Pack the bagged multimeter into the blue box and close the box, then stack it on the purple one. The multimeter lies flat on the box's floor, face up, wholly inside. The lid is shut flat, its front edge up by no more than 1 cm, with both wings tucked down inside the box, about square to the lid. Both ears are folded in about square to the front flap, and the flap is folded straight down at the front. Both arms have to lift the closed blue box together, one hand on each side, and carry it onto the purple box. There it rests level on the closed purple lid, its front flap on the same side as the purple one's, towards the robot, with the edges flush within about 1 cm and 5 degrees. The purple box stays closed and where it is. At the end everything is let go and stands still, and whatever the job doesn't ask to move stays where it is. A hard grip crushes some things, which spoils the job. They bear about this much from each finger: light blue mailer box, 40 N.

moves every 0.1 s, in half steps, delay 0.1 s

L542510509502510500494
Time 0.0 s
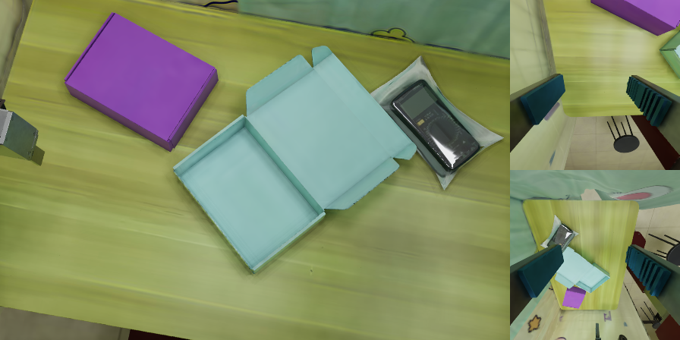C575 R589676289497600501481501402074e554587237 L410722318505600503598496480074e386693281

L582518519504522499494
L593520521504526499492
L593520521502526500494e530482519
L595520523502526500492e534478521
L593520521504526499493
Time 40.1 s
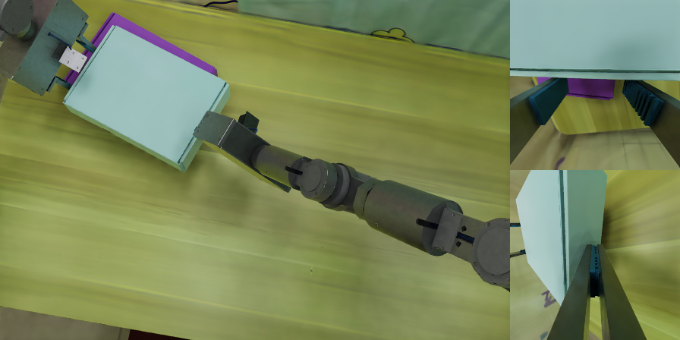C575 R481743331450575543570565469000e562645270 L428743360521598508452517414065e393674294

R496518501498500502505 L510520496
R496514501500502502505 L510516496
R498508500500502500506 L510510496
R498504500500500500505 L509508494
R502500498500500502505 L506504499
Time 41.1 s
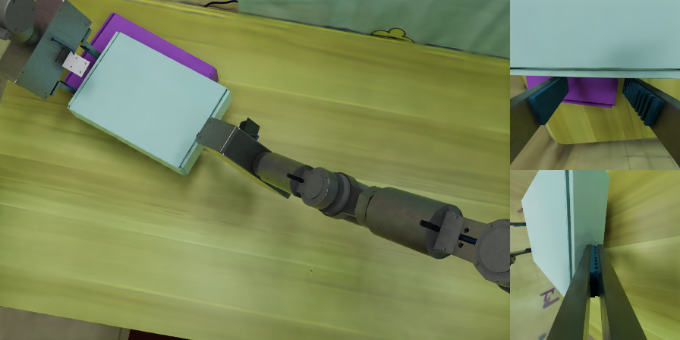C575 R482746330449574543568566469000e564649270 L428748361523597506451517414065e394674294

R513500494500500500505 L489500508
R504500499500500500505
R500500500500500500505
R500502500500500500505
R500502498500500500505
R500500500500500500505
R500500500500500500505
R500500498500498500505
R494470491 L498474500506502511500
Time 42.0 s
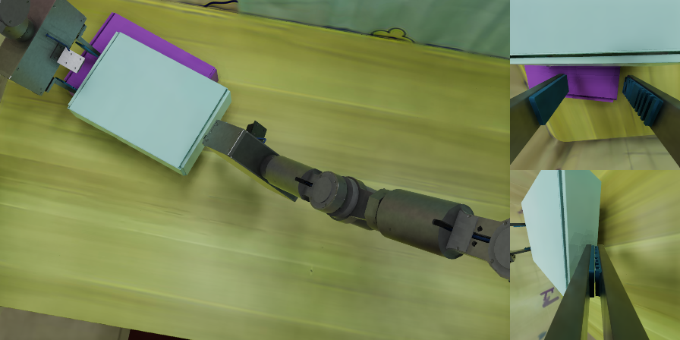C575 R484746329449574544568566469001e567647271 L426748362524597506451517414065e394672295

R491440481 L498448500511502520500
R501436482 L510452486511508518500
R511444480499500496500 L522462474507512515500
R550460482498502488500 L545480452502522510500
R584474480499500482500 L564492435499530506500
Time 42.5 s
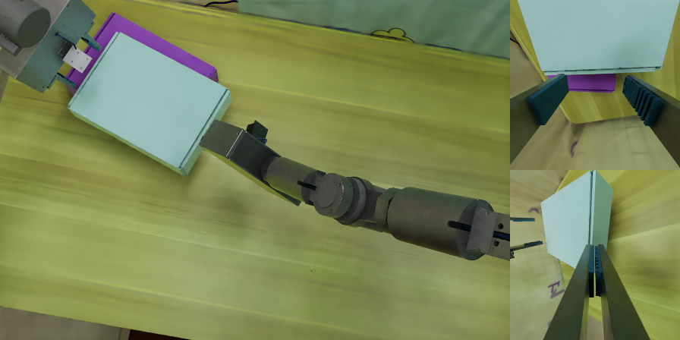C575 R486733324450575543570564468001e568632270 L430736359511598513443517420065e394675294

R596480480499500480500 L571496427497534505500
R598482482497500480500 L571496427495534505500
R600482481496500478500 L571496427495532505500
R600482479496500478500 L573496427497534505500
R598482480497500480500 L573496427497534505500
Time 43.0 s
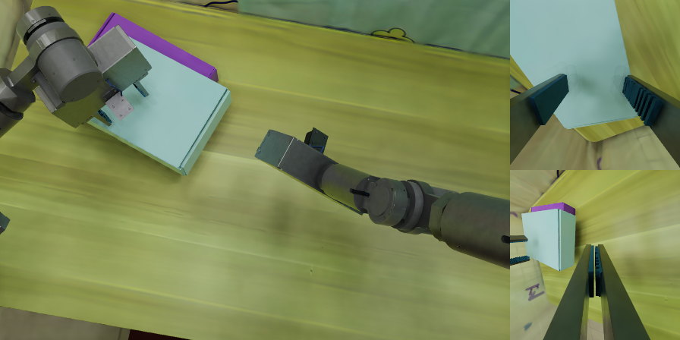C575 R512728318466585541581548467001e571613264 L450734339510599507420512441065e401680292

R598482482497500480500 L573494427497534505500
R553490489498500490500 L573494427497534505500
R510496498 L571494429497532505500
L551512451498522502500
L528532471498514500500
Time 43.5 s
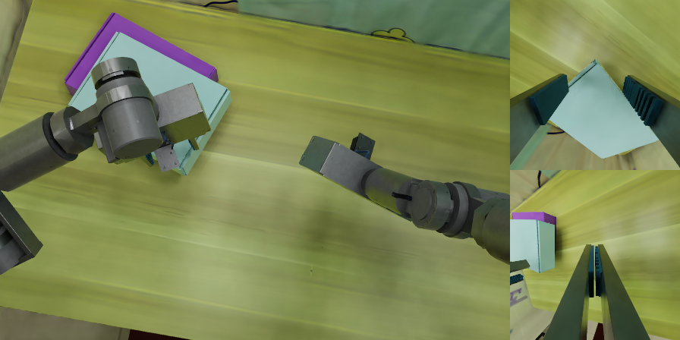C575 R527726315476589539585539465001e574605259 L469733320507600501406507468065e413681290

L510522486498506500500
L502504498
hold
hold
L500520500
L498538502
